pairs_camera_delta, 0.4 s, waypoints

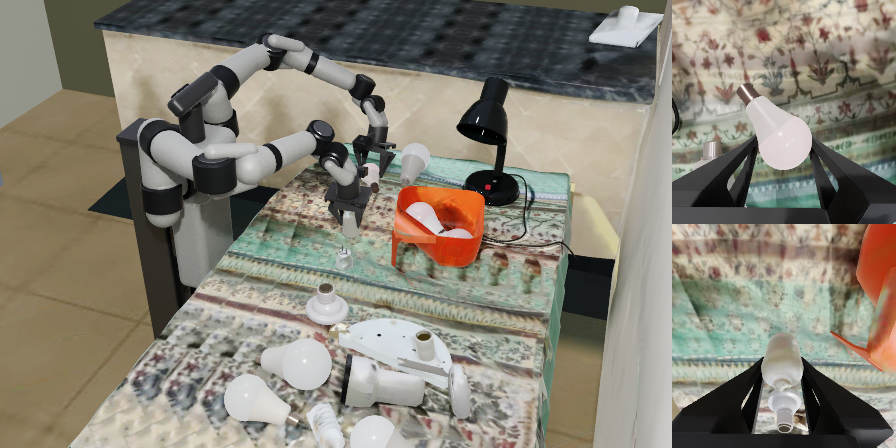R 35 -5 1881, 6 77 64, 95 14 -26, 40. L 102 -151 2227, -14 96 24, -86 -24 45, 61. Camera 1169, 0 -83 -56

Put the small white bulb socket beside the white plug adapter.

R: position x=-10 y=+8 z=+77 rotation rx=-0.7 ry=-8.9 rz=-4.0 grip=-40 | L: position x=+3 y=+1 z=+2 rotation rx=+0.0 ry=+0.1 rz=-0.5 grip=-41
